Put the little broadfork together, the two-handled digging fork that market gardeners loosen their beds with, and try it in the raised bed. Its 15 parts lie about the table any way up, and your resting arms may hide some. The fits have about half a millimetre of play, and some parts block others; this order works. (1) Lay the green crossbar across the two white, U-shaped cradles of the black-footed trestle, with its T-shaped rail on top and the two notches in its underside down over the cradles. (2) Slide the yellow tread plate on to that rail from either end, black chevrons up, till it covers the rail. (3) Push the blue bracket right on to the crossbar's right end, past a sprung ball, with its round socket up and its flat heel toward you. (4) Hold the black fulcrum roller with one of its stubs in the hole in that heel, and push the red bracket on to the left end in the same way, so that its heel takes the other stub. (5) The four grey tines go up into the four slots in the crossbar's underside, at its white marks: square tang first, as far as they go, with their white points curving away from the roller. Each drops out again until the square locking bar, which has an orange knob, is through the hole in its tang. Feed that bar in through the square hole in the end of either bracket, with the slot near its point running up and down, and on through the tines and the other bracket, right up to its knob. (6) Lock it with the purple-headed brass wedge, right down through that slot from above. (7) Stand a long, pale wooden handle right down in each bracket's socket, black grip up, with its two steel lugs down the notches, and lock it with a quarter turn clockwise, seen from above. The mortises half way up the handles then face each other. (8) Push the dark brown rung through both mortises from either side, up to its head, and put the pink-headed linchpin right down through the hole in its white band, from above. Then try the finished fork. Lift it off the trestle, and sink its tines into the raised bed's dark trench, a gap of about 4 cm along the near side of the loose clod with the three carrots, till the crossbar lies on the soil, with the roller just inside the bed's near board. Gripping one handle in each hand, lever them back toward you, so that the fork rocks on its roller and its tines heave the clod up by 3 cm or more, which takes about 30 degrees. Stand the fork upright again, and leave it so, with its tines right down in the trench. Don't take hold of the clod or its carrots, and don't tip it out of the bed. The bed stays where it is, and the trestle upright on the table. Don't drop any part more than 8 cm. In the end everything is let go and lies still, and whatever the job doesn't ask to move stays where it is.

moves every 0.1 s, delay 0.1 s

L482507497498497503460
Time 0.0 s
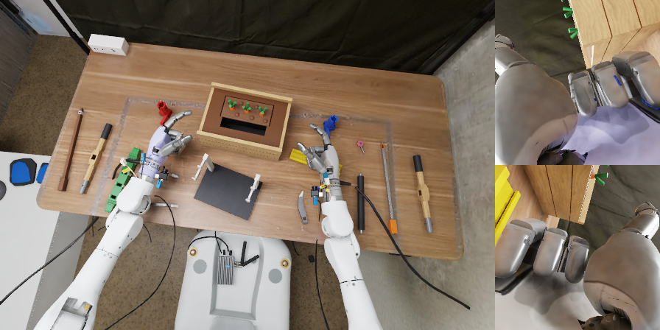C574 R544687322417495556453452426095e568660178 L457679328597486520487543589096e396658197

L464514494495494506460
L443512490494488513479
L435506486494485519494
L446497473495482528500
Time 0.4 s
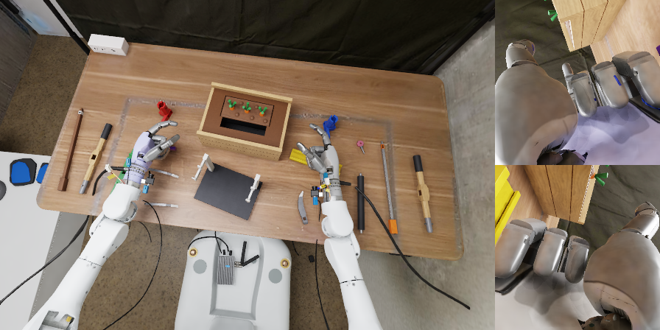C574 R544687322417495556453452426095e568660178 L441684327594501533470546584050e387655190

L461495463494479534500
L474508451491483532500
L475526446488485528500
L467535447486486524500
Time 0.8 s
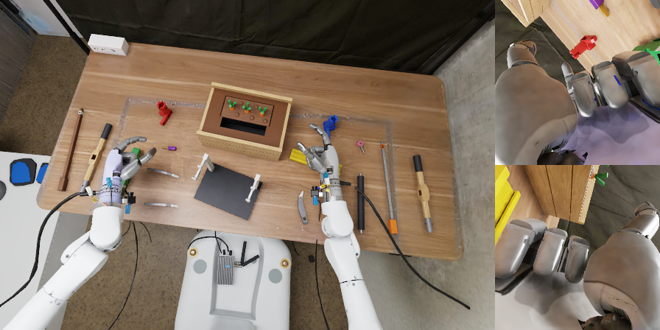C574 R544687322417495556453452426095e568660178 L422686313571544555430531564048e372645176

L464533450486488521500
L459527452487489520500e504504472
L457524452488489519500e510510470
L455517454490488517500
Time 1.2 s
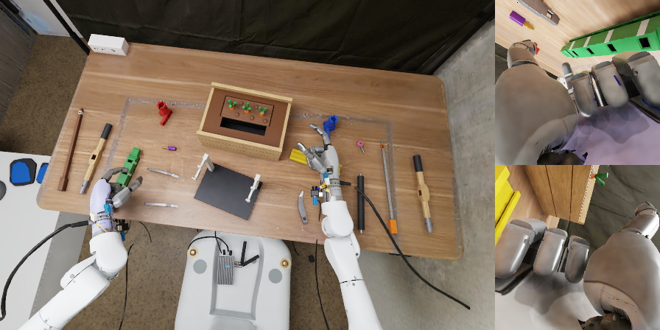C574 R544687322417495556453452426095e568660178 L405699293542573554412516545048e370644167

L457512457491489516500
L465507466493492512500
L473505473494494509500e513509480
L485501486497496506500e511509486
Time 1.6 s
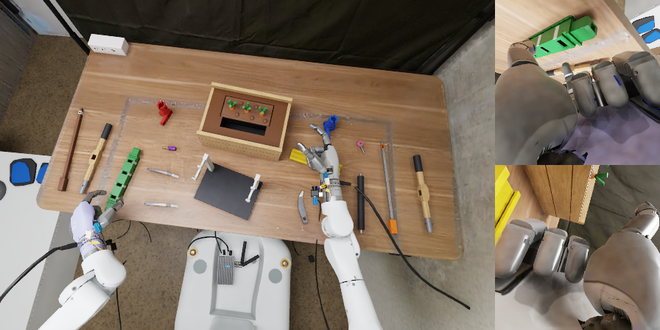C574 R544687322417495556453452426095e568660178 L389704278518585549405501532048e372645159

L497500494
hold
hold
hold
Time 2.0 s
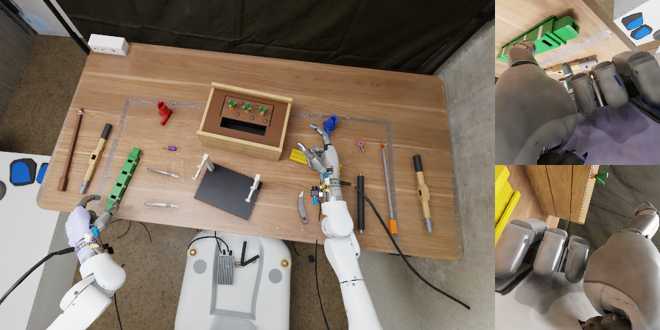C574 R544687322417495556453452426095e568660178 L386704275513587548404498529048e375647156

hold
L501509505
L501519509
L501525511
L502525511e518517504
L502517508500500499491e519516498
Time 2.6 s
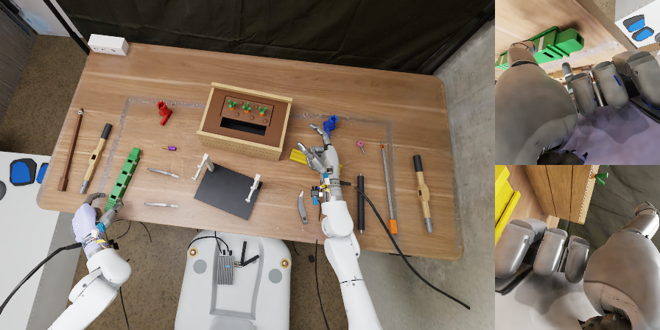C574 R544687322417495556453452426095e568660178 L387711279513587548404498530048e377650159

L502511503500499499491
L500504501500499500460
L500501501500500500463
L500500500500500500475
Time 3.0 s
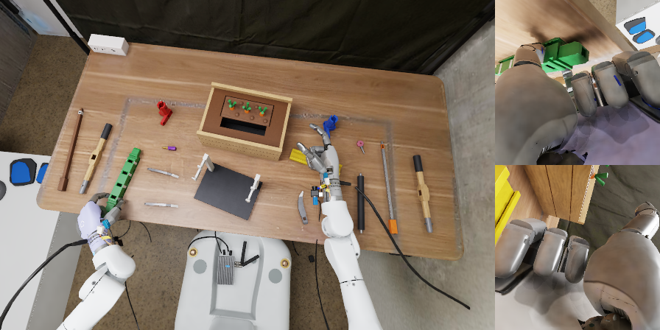C574 R544687322417495556453452426095e568660178 L387714280514586548404499529027e381653158

L499500500500500500475
L499500500500500500475
L499494500
L500488500
L500476501e505503494
L499466502e505503493
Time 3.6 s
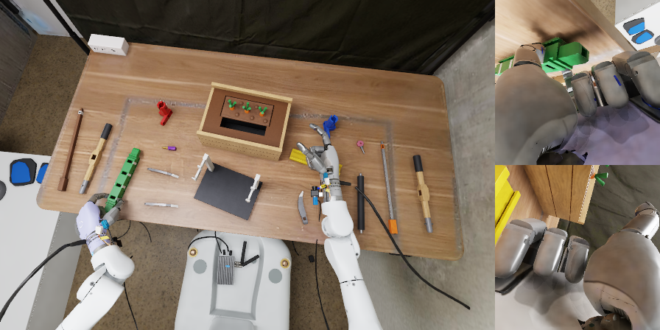C574 R544687322417495556453452426095e568660178 L388712279514587547404500529027e381653158

L498475502
L498489502
hold
hold
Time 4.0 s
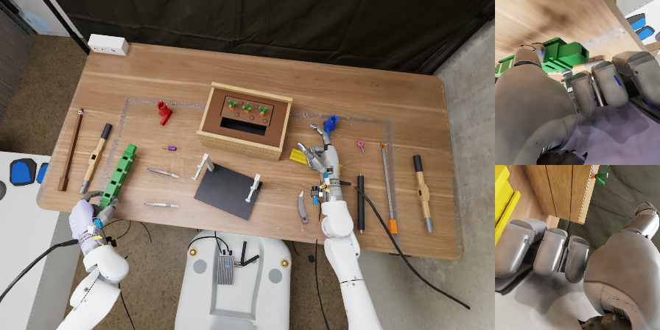C574 R544687322417495556453452426095e568660178 L387705280514587548404499529027e382654157

L499498501
L499498501
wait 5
R487484501501496495460 L515486505502502496490
R474469501503493490460 L529473509505505491490
R462452499505490486479 L543461513507507487490
R455449496505489483494 L548458512507508485490
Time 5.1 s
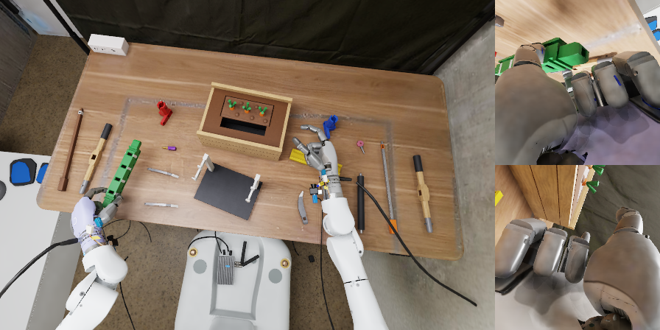C574 R538680322414503551453458423051e572658177 L395698282523583551406506533027e382654156

R452446490504491481500 L553457512506509482490
R452446485502493482500 L553458512506509481490
R455447473499497488500 L554459513507510480490
R460448466497501493500 L556461514507511479490
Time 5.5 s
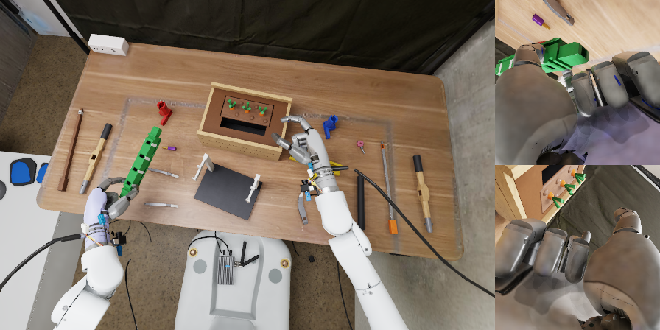C574 R521661318413524543452471417047e581653176 L417682286550570552415526546027e384655158

R465453454493502504500 L555462514507511478490
R471457447491504512500 L554462516507511477490
R477461450492504515500 L555463515507512476490
R477459455494502516500 L555464514507512475490
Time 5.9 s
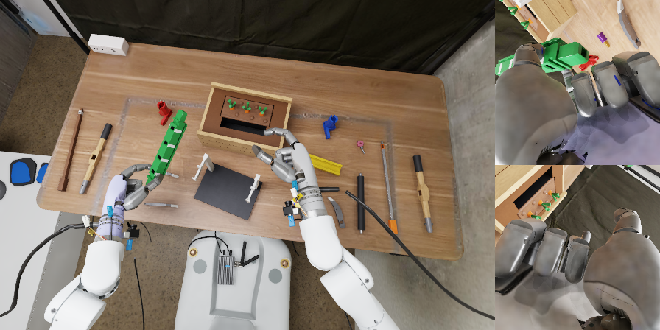C574 R508644301413522544451458424047e581654170 L440667291577544546436545562027e389659160

R483465468497501513500 L556467509506513474490
R487470477499500509500 L558469504505514472490
R494484489499500505500 L559472497503515469490
R498493497 L560474493502516466490
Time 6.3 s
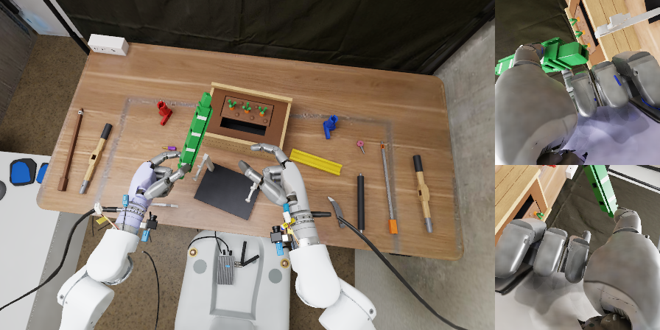C574 R501631289411510544458447426047e574659166 L464652294595507531471558576027e397663162

L556478490500515464490
L552482488498514463490
L544485487497512461490
L538487487496510461490
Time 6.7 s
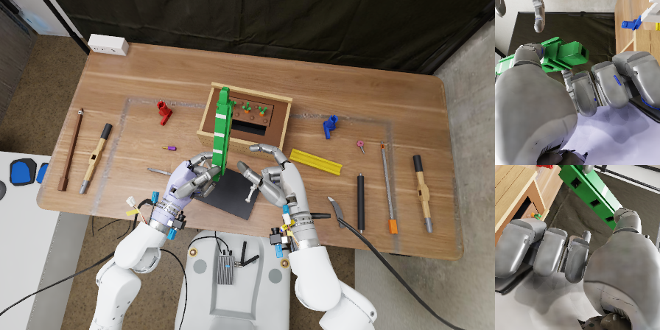C574 R500630288410509544459446426047e573659166 L485642289590458512518560578027e410667161

L521496493496506477490
L509502498498502493490
hold
hold
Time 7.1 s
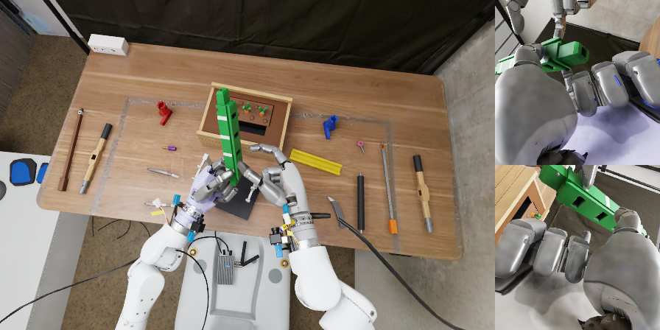C574 R500631288411509544459446426047e573659166 L492640287576436508539555574027e419668160

L502500499
L502500499
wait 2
R493501504
R487501507
R485501505
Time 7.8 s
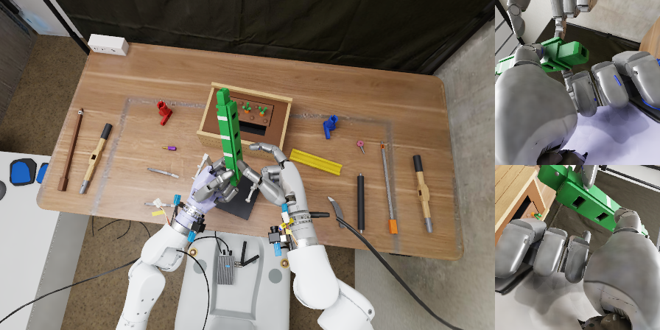C574 R499631290411509544458446427047e572660167 L492640286576436508539555574027e419668160

R487501504
R489501504
R490501504
R491500503
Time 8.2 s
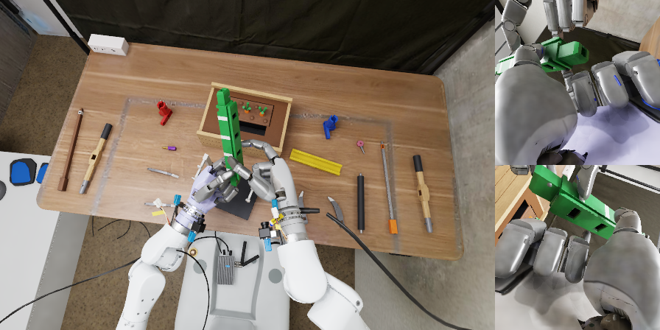C574 R495631292411509544458446427047e569661171 L493640286576436508539555574027e419668160

R492501503
R493500503
R494500502501500500491
R495500502501500500491
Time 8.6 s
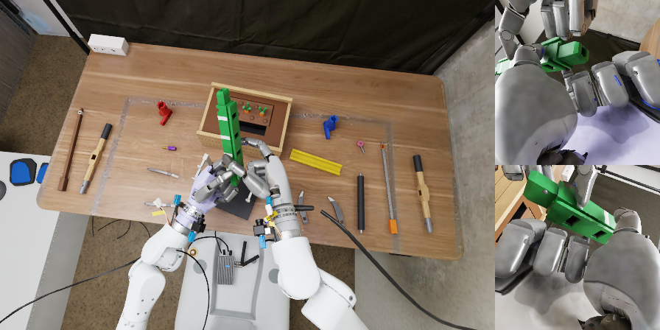C574 R492632293411509544458446427044e568661173 L493640286576435508539555574027e419668160

R496501501500500500460
R498500500500500500463
R499499500500500500474
R499499500500500500475
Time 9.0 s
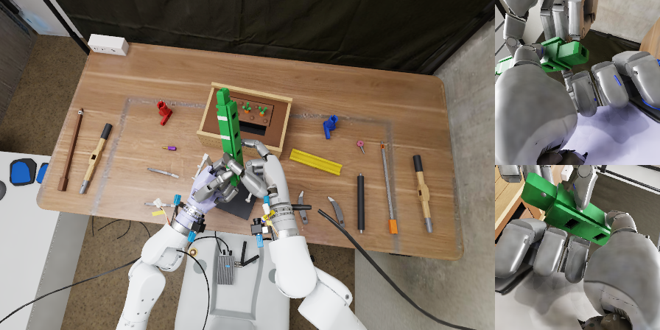C574 R491632293411509544458446427027e567662173 L493640286576435508539555574027e419668160

R499499499500500500475
hold
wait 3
L500500500500500500517
L500500500500500500517
